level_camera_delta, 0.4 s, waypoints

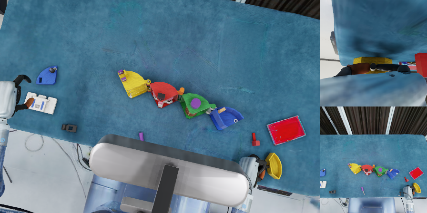R 377 1080 -23, 82 57 10, -14 2 99, 10, tips 4 104 104, -8 115 131, -13 79 74, -29 85 66, -47 88 59. L -406 878 214, 48 80 37, -3 -40 92, 46, tips -1 96 121, 14 138 136, 23 76 92, 36 81 76, 55 87 71. Camera 1103, 0 98 18, 100 0 0

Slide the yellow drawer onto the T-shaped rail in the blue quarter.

R494427503499496500490i500500500l500500500 L500500500500500500506t500501499m500500500
